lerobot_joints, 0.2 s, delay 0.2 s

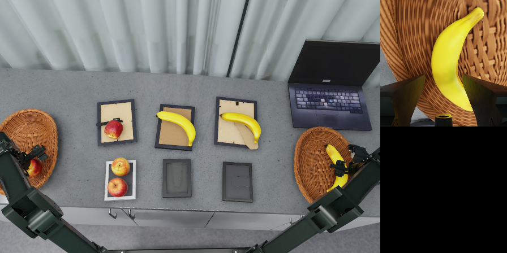R joints -55 132 115 -61 -6 -35, 305 -641 62, 19 -11 -97, 31 95 -5, 54. L joints 42 119 98 -56 -1 0, 330 553 68, 16 14 -98, -68 73 -1, 77. Camera -8 2 1135, 43 -4 -90, -1 -100 4
{"right_j1.pos": -55.0, "right_j2.pos": 131.9, "right_j3.pos": 115.0, "right_j4.pos": -61.4, "right_j5.pos": -6.0, "right_j6.pos": -35.3, "right_grip.pos": 64, "left_j1.pos": 42.3, "left_j2.pos": 118.5, "left_j3.pos": 97.9, "left_j4.pos": -56.4, "left_j5.pos": -0.6, "left_j6.pos": -0.2, "left_grip.pos": 92}

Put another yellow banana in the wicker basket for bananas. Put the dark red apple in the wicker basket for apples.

{"right_j1.pos": -47.5, "right_j2.pos": 115.4, "right_j3.pos": 102.0, "right_j4.pos": -64.2, "right_j5.pos": -11.3, "right_j6.pos": -41.6, "right_grip.pos": 70, "left_j1.pos": 30.2, "left_j2.pos": 107.9, "left_j3.pos": 96.8, "left_j4.pos": -62.7, "left_j5.pos": 0.3, "left_j6.pos": 0.9, "left_grip.pos": 94}
